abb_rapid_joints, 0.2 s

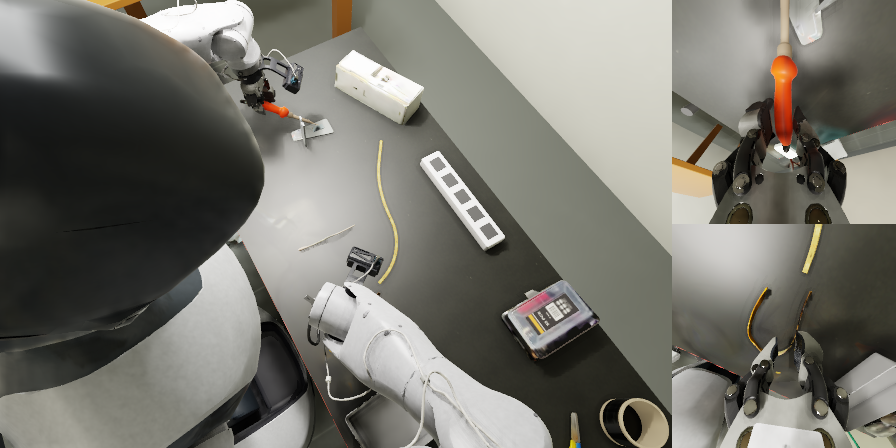R joints -162 70 134 -120 38 45 12, 295 -55 43, 23 15 -96, 61 -79 2, 23. L joints 76 -17 -73 -87 26 -34 -68, 351 515 74, 10 -3 -99, -59 -80 -3, 24. Camera 161 -199 970, 19 34 -92, 87 -50 0
T_ROB_R: MoveAbsJ [-162.0,70.1,134.0,-119.6,38.2,45.4,11.6], vmax, fine, tool0;
T_ROB_R: g_MoveTo 23.1;
T_ROB_L: MoveAbsJ [76.4,-16.9,-73.2,-87.2,25.8,-33.9,-67.7], vmax, fine, tool0;
T_ROB_L: g_MoveTo 24.3;

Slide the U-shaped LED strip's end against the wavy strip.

T_ROB_R: MoveAbsJ [-161.7,69.5,133.3,-119.9,43.0,45.8,6.8], vmax, fine, tool0;
T_ROB_R: g_MoveTo 24.2;
T_ROB_L: MoveAbsJ [76.3,-16.7,-72.9,-87.2,25.7,-33.8,-67.5], vmax, fine, tool0;
T_ROB_L: g_MoveTo 0.0;
